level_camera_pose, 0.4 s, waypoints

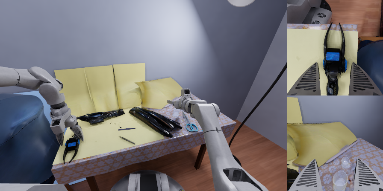R 245 445 758, -3 42 91, 100 3 2, 119. L -415 543 475, 0 100 0, -96 0 -29, 99. Base. Camera 571, 0 46 89, 100 0 0
R561611439497542591600503502119 L396636369500600500404500471099 B500500500

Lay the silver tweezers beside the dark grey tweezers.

L396630369500600500405500470100
